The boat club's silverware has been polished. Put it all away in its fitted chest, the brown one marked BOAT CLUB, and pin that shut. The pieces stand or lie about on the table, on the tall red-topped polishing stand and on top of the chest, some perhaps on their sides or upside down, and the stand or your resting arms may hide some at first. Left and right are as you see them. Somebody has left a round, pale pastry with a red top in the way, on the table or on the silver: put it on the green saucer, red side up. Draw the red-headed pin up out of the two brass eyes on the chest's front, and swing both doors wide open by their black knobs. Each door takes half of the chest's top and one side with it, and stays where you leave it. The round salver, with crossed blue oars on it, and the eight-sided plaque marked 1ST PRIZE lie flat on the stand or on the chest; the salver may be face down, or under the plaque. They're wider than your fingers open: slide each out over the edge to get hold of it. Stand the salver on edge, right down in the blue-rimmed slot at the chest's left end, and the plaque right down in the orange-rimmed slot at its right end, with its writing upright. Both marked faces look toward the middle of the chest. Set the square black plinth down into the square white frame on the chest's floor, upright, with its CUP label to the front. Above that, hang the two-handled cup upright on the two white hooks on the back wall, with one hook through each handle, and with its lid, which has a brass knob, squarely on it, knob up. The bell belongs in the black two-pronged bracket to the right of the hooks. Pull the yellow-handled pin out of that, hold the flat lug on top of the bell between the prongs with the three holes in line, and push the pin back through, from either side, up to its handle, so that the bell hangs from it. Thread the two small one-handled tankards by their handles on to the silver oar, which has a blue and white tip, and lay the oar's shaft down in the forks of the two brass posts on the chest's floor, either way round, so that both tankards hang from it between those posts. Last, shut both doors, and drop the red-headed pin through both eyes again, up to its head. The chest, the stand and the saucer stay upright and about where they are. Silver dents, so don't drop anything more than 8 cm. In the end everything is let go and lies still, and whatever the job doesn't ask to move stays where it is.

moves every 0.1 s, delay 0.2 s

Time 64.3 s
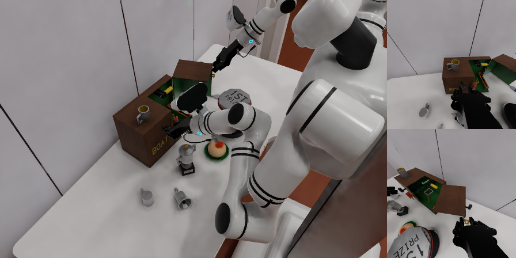C549 R516674478439579501501500600025e567555472 L481672400444567549566500575027e523634310

hold
L500501499
hold
L495507505
L489514510
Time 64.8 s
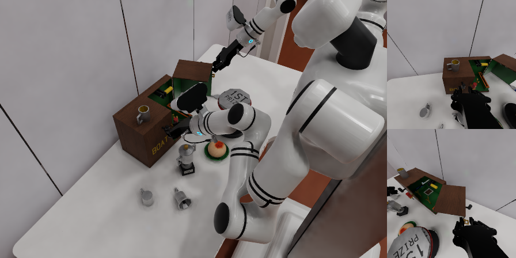C549 R516674478439579501501500600025e567555472 L481672400444567549566500575027e522634310

L490511511
L494507509
L498503506501500500486
L500501502501500500486e495497500
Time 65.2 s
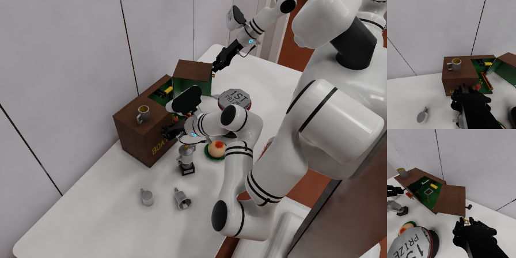C549 R516674478439579501501500600025e567555472 L477677403444567548566501575027e521633311

L500499502501500500491e495497499
hold
hold
hold
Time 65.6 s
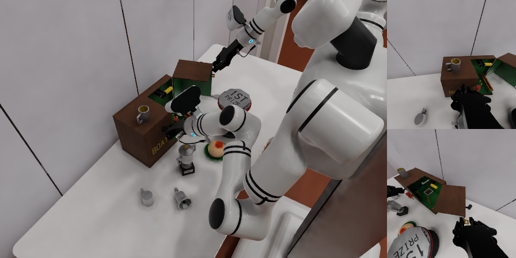C549 R516674478439579501501500600025e567555472 L477677404444567549566500575014e519632310

hold
L499500490500504500500
L497500480500507500500
L492501471499508500500
L488502467499508501500
L484502466499508501500
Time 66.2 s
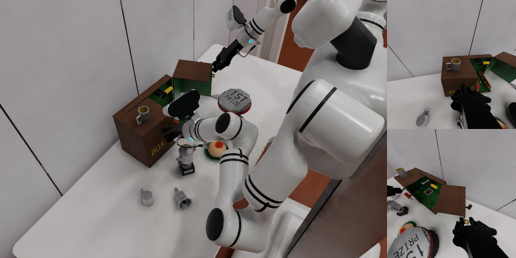C549 R516674478439579501501500600025e567555472 L477677399450567555573498569014e517627301

L480502465498507501500
L476501466498508502500
L475501467498508502500
L473500469498508502500
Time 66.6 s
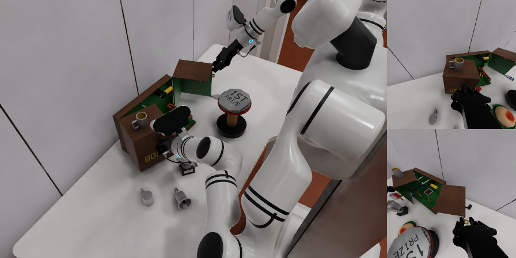C549 R516674478439579501501500600025e567555472 L473677388458566562581498558014e513612286

L473500473498509501500e479449491
L473498478499508501500e478454500
L473496482499508502500
L475496486500510502500
